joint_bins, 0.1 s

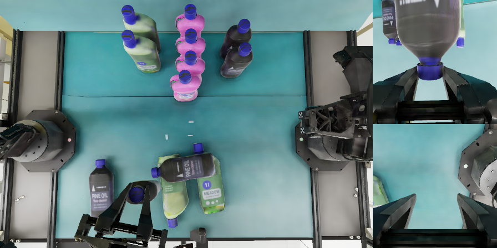R joints -13 -36 31 1 95 72, 36 -296 241, 0 1 -100, 6 -100 -1, 55. L joints -39 15 -8 53 111 72, -102 98 281, 84 -15 -52, 21 98 6, 28. Camera -2 3 701, 8 -1 -100, 0 -100 1

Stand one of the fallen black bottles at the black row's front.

128 128 128 128 128 128 229 139 135 118 131 117 140 0
